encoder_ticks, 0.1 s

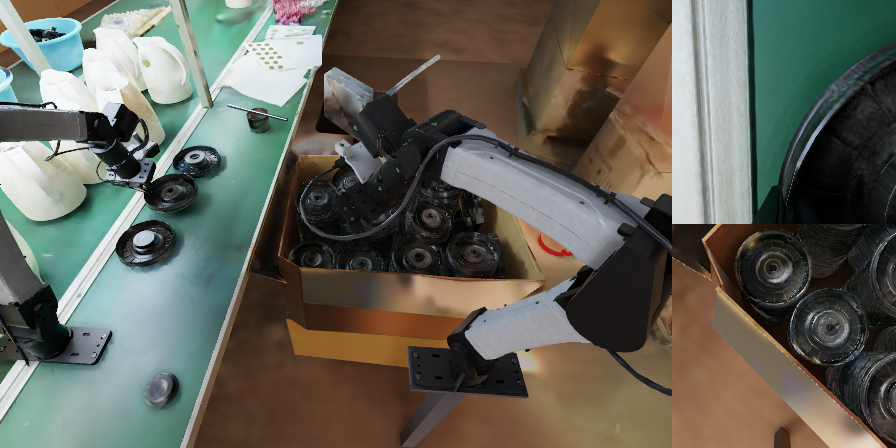R joints 45 72 70 -60 1 0, 215 -192 203, 34 32 -88, 69 -72 1, 98. L joints -5 109 75 -41 -1 -2, 406 372 45, 27 1 -96, -4 -100 -2, 3. Camera -230 -170 672, 65 4 -76, 6 -100 0
2557,2866,2845,1363,2055,2051,98,1996,3283,2902,1583,2031,2028,3

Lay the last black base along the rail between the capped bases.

2557,2866,2845,1363,2055,2051,98,2002,3298,2898,1593,2040,2036,0
